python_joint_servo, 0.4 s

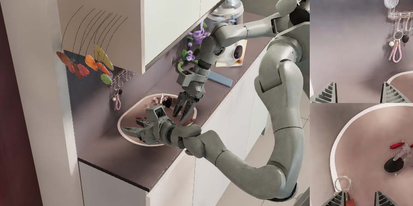R joints -22 -55 -50 -124 34 -63 24, 430 -59 63, 20 44 -88, 92 -40 0, 36. L joints 95 46 -10 -137 -42 20 9, 478 223 192, 87 -27 -41, -30 -95 -1, 58. Camera -296 1349 1327, 41 -68 -60, -86 -51 0
right.servo_j([-0.392, -0.957, -0.867, -2.158, 0.601, -1.105, 0.417])
right.gripper.move(0.036)
left.servo_j([1.662, 0.803, -0.180, -2.390, -0.736, 0.353, 0.157])
left.gripper.move(0.058)

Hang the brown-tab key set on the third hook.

right.servo_j([-0.165, -1.036, -1.139, -2.135, 0.383, -1.011, 0.719])
right.gripper.move(0.031)
left.gripper.move(0.059)
